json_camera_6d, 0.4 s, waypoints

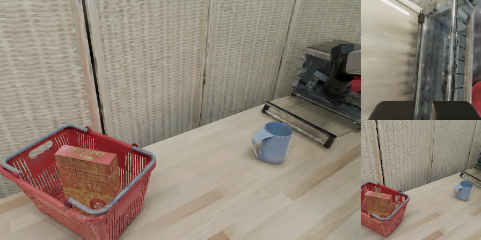R 553 -53 936, 21 30 93, 63 -77 11, 0. Camera 497, 1 -86 -51
{"arm": {"position": [0.553, -0.053, 0.936], "rotation": [-0.747, -0.562, 0.354, 0.630, -0.770, 0.105], "gripper": 0.000}}

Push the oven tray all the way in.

{"arm": {"position": [0.564, -0.085, 0.936], "rotation": [-0.744, -0.590, 0.314, 0.623, -0.782, 0.007], "gripper": 0.000}}
